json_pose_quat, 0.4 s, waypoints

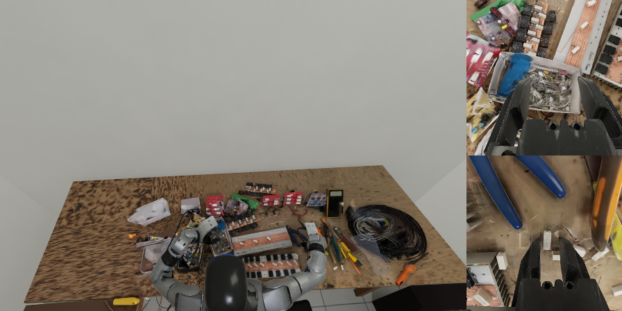R 239 -381 13, 17 -1 -99, -4 -100 0, 20. L 286 65 155, 34 -65 -67, -88 -48 2, 54. Camera -129 -13 1134, 68 -2 -74, -5 -100 -2
{"right": {"position": [0.239, -0.381, 0.013], "rotation": [0.002, 0.996, -0.020, 0.085], "gripper": 0.020}, "left": {"position": [0.286, 0.065, 0.155], "rotation": [0.213, 0.789, -0.463, 0.342], "gripper": 0.054}}

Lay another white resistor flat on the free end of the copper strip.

{"right": {"position": [0.238, -0.380, 0.012], "rotation": [0.001, 0.997, -0.018, 0.081], "gripper": 0.000}, "left": {"gripper": 0.055}}
